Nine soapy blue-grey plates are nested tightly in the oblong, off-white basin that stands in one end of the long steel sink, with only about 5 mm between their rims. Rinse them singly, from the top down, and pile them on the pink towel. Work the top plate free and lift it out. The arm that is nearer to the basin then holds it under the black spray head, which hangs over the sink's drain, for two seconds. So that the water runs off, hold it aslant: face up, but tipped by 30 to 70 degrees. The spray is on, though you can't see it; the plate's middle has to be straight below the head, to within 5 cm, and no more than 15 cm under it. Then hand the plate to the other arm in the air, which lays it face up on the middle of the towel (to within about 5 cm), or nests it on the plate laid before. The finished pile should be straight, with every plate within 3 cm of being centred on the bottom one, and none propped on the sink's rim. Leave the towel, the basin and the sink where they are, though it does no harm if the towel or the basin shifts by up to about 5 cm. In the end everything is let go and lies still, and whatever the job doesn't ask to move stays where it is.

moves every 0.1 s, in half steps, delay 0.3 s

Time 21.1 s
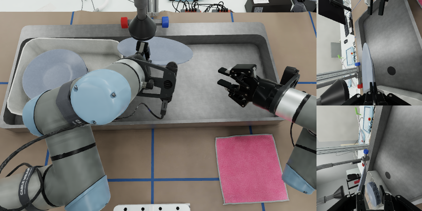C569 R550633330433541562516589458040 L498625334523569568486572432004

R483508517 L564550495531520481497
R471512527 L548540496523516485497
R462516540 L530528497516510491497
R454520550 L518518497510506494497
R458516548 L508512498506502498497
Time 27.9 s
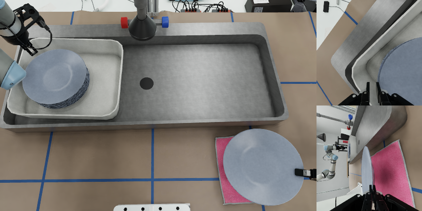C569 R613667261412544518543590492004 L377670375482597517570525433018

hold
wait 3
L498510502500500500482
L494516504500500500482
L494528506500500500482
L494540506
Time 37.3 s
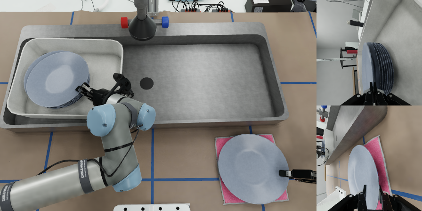C569 R613687260432572513571569486032 L429669334419536546532593482004

R570450499500502494500 L589388474490562490497
R572420509502502508500 L611392469485572489497
R552384540505506520500 L627400466483578487497
R531358565507508530500 L637404466479580485497
R486354593507516534500 L641408476475580485497
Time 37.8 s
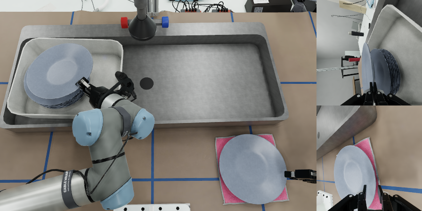C569 R621685259444582511580557483032 L437653332432540561529592472004

R449358614508522536500 L643408484469580485497
R399376628507530534500 L642408498463578488497
R366392638505534532500 L640410508460576490497
R342404643505538530500 L639410516458576490497
R328412646503540530500 L641408522456574490497
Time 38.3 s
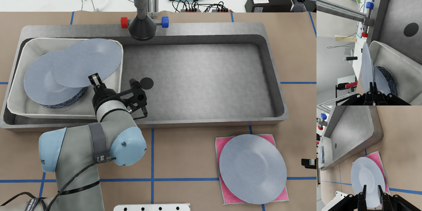C569 R621665271433572518569570480032 L458640329465554576520584450004

R322416646503542530500 L637410522456572490497
R318418646503544530500 L631414520458568492497
R318420646503544530500 L609428517466556493497
R316422644501544530500 L587444514474546495497
R314424642501542530500 L558462509484530497497
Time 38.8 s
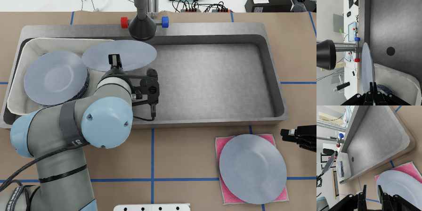C569 R596652293428560534552580469032 L478627331495573569500569427004

R314422642501542530500 L536476504490518496497
R322426634501540528500 L522486503494510498497
R329428628501538526500 L512490501
R360442604501532522500 L508494502
R389454581501524518500 L506496500
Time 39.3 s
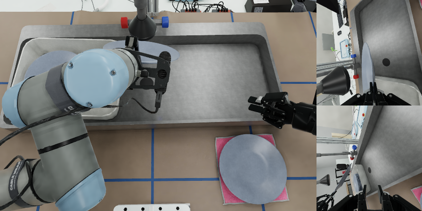C569 R569641315429549551531586460032 L487621333509580560487560421004

R426470553501516512500 L506496500
R457484530500510506500 L504498500
R477492515500506504500 L504498500
R488498507 L504498500
R494500502 L504498500
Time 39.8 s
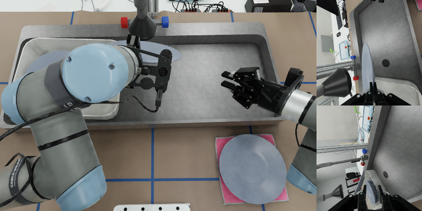C569 R551633329432542561517589458032 L488620333510580559486560421004

L504498500
L504498500
hold
hold
hold
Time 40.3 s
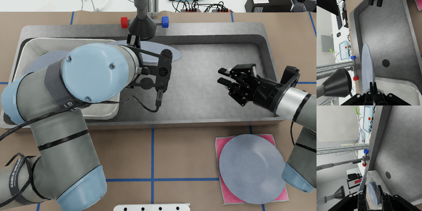C569 R550633330433541562515589457032 L488620333510580559486560421004

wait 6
R502500500500500500508 L506504500504502498497
R502500500500500500508 L512510501506504496497
R500500500500500500508 L528520501514508491497
R500500500500500500508 L542532502521512487497
L562544501529518481497
L578554501537524476497
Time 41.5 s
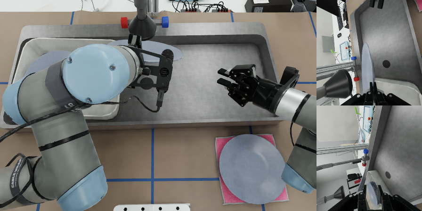C569 R550633330433541562515589457036 L490620333511579560486561422004

L590562500543526472497
L596566500547528470497
R498500502 L590562498543526472497
R494500504 L582558498541524474497
R483506515 L564546497531520479497
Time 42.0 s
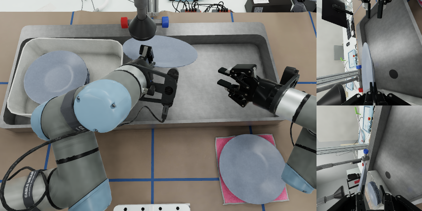C569 R550633330433541562515589457040 L501628334527565571486575436004

R473510527 L548536498525516483497
R462516540 L530524499516510489497
R454518548 L516514499510506494497
R458516548 L508508498506502498497
R464512542 L504504498
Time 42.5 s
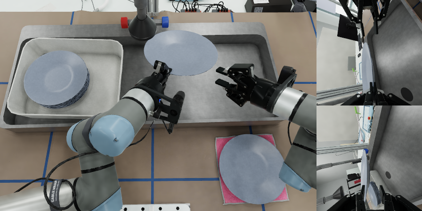C569 R547635331433541561516589457040 L512635333542548577489587452004

R477506531
R487502521
R495500514
R498498510
R502496508
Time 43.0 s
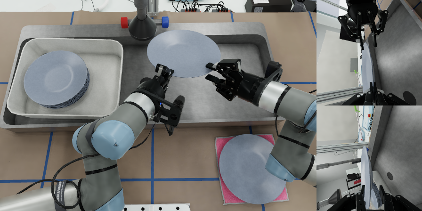C569 R541637337433541561516589457040 L512636333543546578490588454004

R502496506
R504496506
R504496506
R504496506
R504496506
R502496506
R502496506
R502496504
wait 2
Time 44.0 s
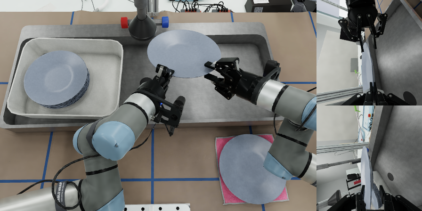C569 R541637337433541561516589457040 L513636333543546578490588454004

hold
R500498500500500500460
R500498500500500500460
R500498500500500500460
hold
R500498500500500500468
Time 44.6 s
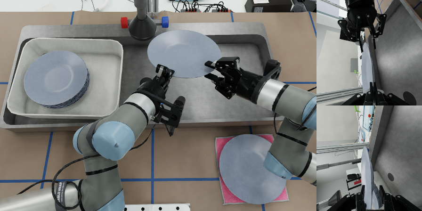C569 R541637338433541561516589457040 L513636333543546578490588454004

R500500500500500500483
hold
hold
L498498500500500498514
L498498500500500498514
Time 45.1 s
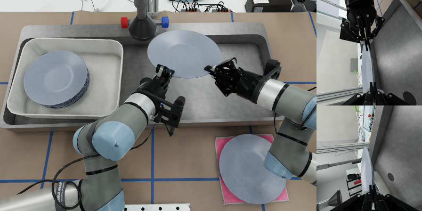C569 R541637338433541561516589457004 L513636333543546578490588454004

L491490486500500500514
L483482475500500500514
R510504490502496500496 L454486460496494502506
R521508479502494498496 L430488447494486504500
R550518448504484498496 L390508457490468508500
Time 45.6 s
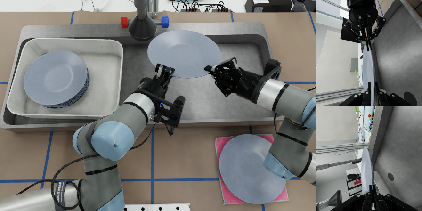C569 R541637338433541561516589457004 L512634333544545578491588454018

R577528419506476496496 L355526472486454511500
R605536387510468496496 L325546490483440515500
R624544364510462496496 L304560505481430517500
R638550348512458495496 L290570515479424519500
R645554340512454495496 L283574521477420519500
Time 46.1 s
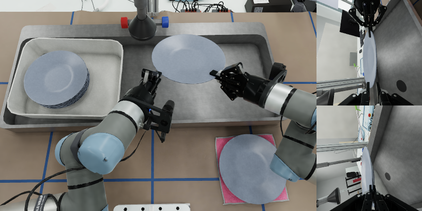C569 R549639332430541558520590460004 L498635328530550581495586449018

R651556335512454495496 L279572534475422515500
R653556333512454495496 L280570542472426509500
R655556333512454493496 L282564555468434501500
R655556333512454493496 L285560567466440493500
R655556333512454493496 L287558577463444488500
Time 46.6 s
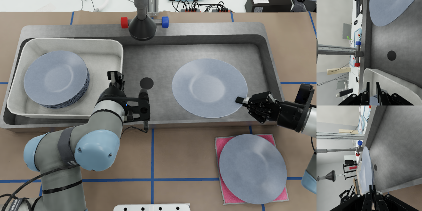C569 R570647309419540543529591471004 L467645332494561579510579440018

R655556335512454493496 L289556581461446482500
R647556337512460495496 L289556585459448480500
R641556340510466496496 L292556587459448478500
R624554350506476498496 L292554587459450478500
R610550361504484498496 L294554587459450478500
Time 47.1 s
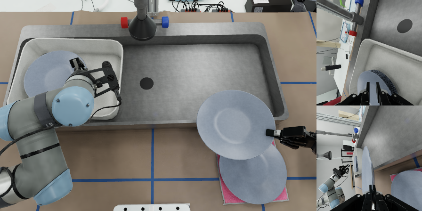C569 R593656285412541526538591485004 L435653343475575562533566433018

R585540388502490500496 L298554589461454478500
R566530413 L304554589461456478500
R544520442 L322556590465464477500
R526512465 L338560591467472477500
R513506479 L362558590471482479500
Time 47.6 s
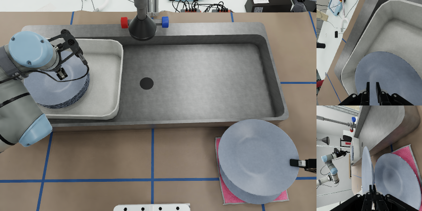C569 R610663265411541519540591492004 L404661357472588538557547433018

R506504490 L382558589475490479500
R502502494 L409548572481496483500
R502500496 L430540557485498487500
R500500496 L456528538490500490500
R500500496 L473518521494500494500
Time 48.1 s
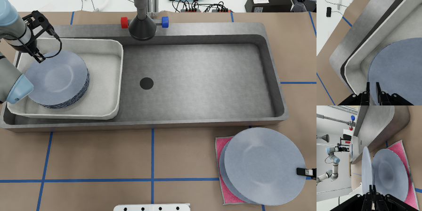C569 R613665261410541518540591492004 L382670371479596520569530434018

R500500496 L486510511
R500500496 L494506504
R500500496 L498504502
R500500496
hold
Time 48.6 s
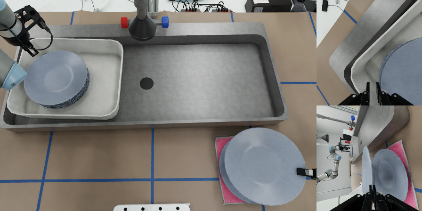C569 R613665261410541518540591492004 L377673376482597517570524433018

hold
hold
hold
hold
hold
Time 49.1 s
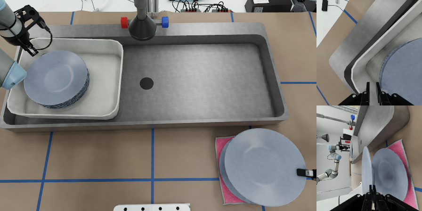C569 R613665261410541518540591492004 L377673376483597516570524433018

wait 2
L498508500500500500482
L494514502500500500482
L494528504500500500482
L492538504
L500536500500500500493
L504530496
L513522487
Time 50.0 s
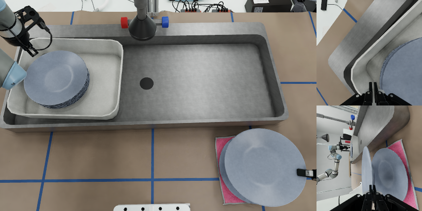C569 R613665261410541518540591492004 L376675376483597516570524433000

L521514481
L527512475
L531512471
L531512467
L532514465
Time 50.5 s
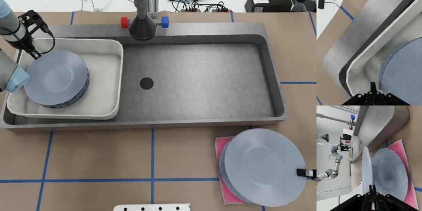C569 R613665261410541518540591492004 L378678375483597517570524433000

L530514465
L529514467
L523504471
L517496477
L521476473500500502500
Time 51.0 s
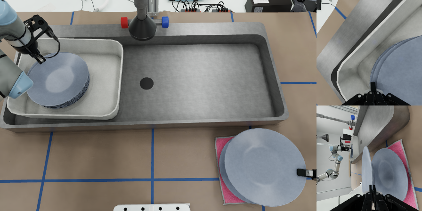C569 R613665261410541518540591492004 L382680371483597517570524433000

L529460467502500504500
L552444448508498510500
L571432431513498515500
L596440414523492529500
L616450403532488541500
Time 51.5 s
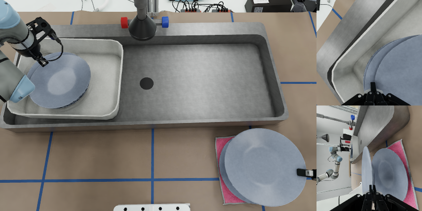C569 R613665261410541518540591492004 L386676367482597517570525433000

L630464396538484552500
L642472394545480560500
L650476393549480564500
L653476391551478566500
L655476391551480566500
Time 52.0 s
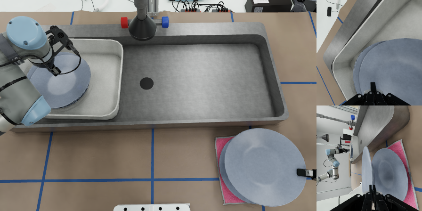C569 R613665261410541518540591492004 L402669354462588529567547442000

L657476391551480566500
L638480404545482558500
L621482417538486550500
L585486440528492535500
L554490462517496523500
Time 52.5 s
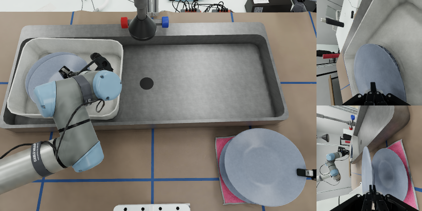C569 R613665261410541518540591492004 L424667338432560541550580466000

L531494479509498514500
L516498489504500506500
L508500494
L504500496
hold
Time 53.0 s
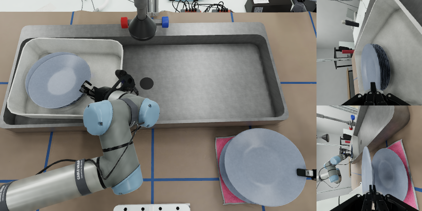C569 R613665261410541518540591492004 L434665331422545544539589478000

hold
hold
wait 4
R500508500 L498508500500500502524
R500516500 L500514500502500504524
R500536500 L498524500502498506524
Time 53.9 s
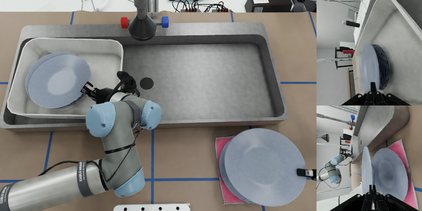C569 R613665261410541518540591492004 L435665331422544545538590478000

R500554500 L496534500504498508524
R498570498 L490532506504500508512
R498578498 L484530511504500508500
R498572498 L475524517504500508500
R498564498 L469520519504500508500
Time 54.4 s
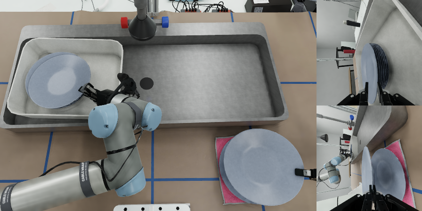C569 R614669261410541518540591492004 L434668331421542545536591479024

R498548498 L469516517504500508500
R498534498 L471512517504500506500
R500522498 L479508513
R500514498 L484506511
R500508496 L490502506
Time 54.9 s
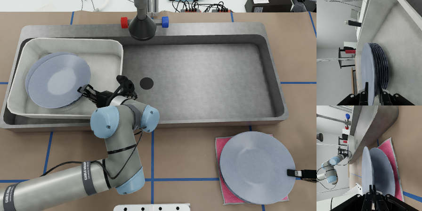C569 R613679261410541518540591492004 L431671333419538546532593481024

R500504496 L494502506
R498502498 L496500504
L496500504
L496500504
L496500504
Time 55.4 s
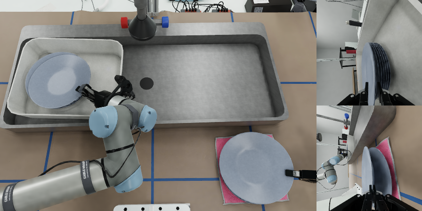C569 R613680261410541518540591492004 L430672334419536546532593482024

L496500502
L496500502
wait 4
R500500498500500498528 L500500500500500500476
R500502498500500496528 L500500500500500500476
R500506498497500484528 L500500500500500500476
R504510498495500474528
R504518500490500454521 L500500500500500500487
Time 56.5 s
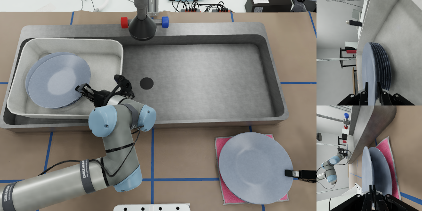C569 R613680261410541518540591492004 L429672334419536546532593482024

R506522502487502440507
R508524504485502431500 L502488500
R512526501485502425500 L502476500
R522522499487502430500 L510444498500508500497
R532520497487500438500 L518416495500516500497
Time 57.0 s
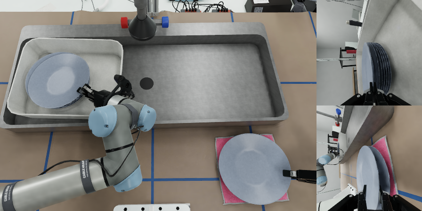C569 R612683260420559515557581489032 L429672334419536546532593482004

R548506494492500456500 L540394488496534498497
R562494491495500470500 L559380483494548494497
R572462499498502490500 L589382474490562490497
R576434507502502504500 L611386469485572489497
R560398535505506518500 L627392468483578485497
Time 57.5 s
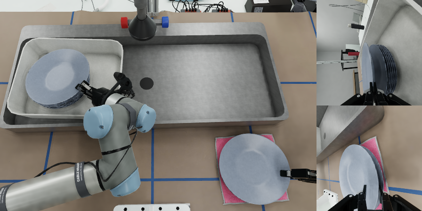C569 R616686260442581511579559484032 L432662333423537553530593479004

R541372562507510528500 L637396468479580485497
R498366592507516532500 L641398476475580485497
R457368614508522536500 L641402484469580485497
R408382630507530534500 L640404498463578488497
R370396640505534534500 L640406508459576488497
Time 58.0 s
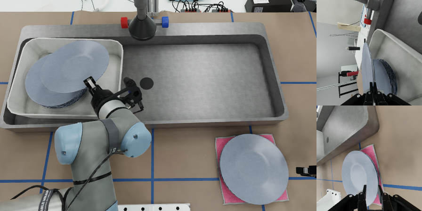C569 R624673264438577514575564483032 L449646329451548573525588459004

R346408645503538532500 L639406516458576490497
R332414647503542530500 L639406522456576490497
R324418648503542530500 L637408522458572492497
R322420648503544528500 L631412520458568492497
R320422646501544528500 L607426515466556493497
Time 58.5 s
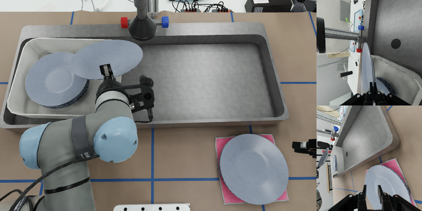C569 R607657284429565527559576474032 L470633330484566574509575435004

R318424644501544528500 L587440512474546495497
R316424642501542530500 L558458507482530495497
R316424642501542530500 L536472504490518496497
R326428636501540528500 L522484503496510498497
R333432629501540526500 L512490501
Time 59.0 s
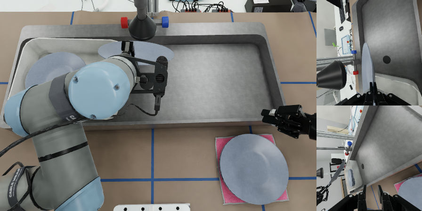C569 R579645306428554544540584463032 L486622332506579561489562422004

R364444606501532522500 L508494502
R392456585501526518500 L506494500
R428472555501516512500 L504494500
R459486532500510506500 L504494500
R479496517500506502500 L504494500
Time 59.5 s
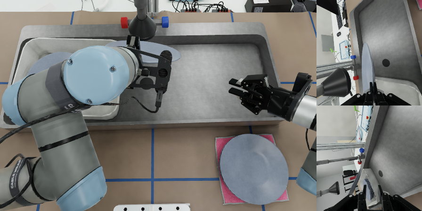C569 R555635326431543558520589458032 L488621333509580559486560421004

R490500508 L504494500
R496502504 L504494500
L504496500
L504496500
hold
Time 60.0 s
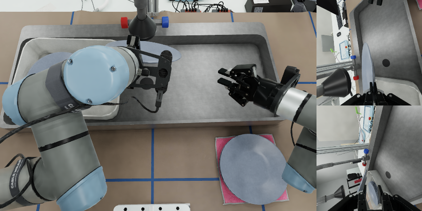C569 R550633330433541562516589458032 L488621333509580559486560421004

hold
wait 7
R502502500500500500508 L504506500502502498497
R502502500500500500508 L512510499504504496497
R500500500500500500508 L528522501512508491497
R500500500500500500508 L542534500519512487497
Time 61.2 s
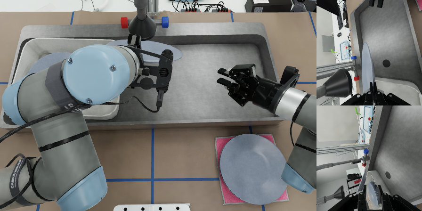C569 R550633330433541562516589457032 L489620333510580560486560421004

L562548499529518481497
L578558501537524476497
L590564500543526472497
L596568498545528470497
R498502502 L590564496543526472497
